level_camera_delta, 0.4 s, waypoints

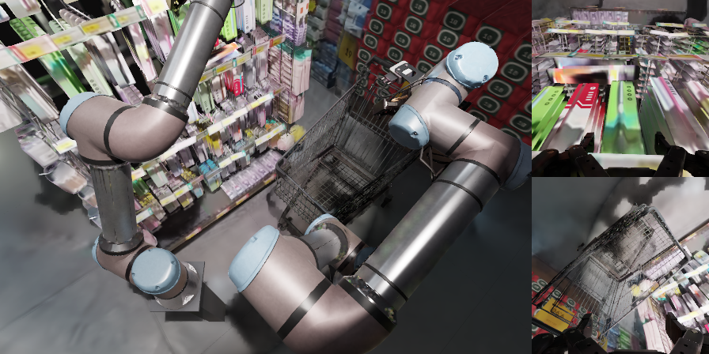R 351 567 561, 2 87 49, -100 1 2, 88. L -264 459 943, -36 82 44, -77 0 -63, 76. Camera 1797, -1 84 54, 100 2 0

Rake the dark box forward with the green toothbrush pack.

L476500530500500500499
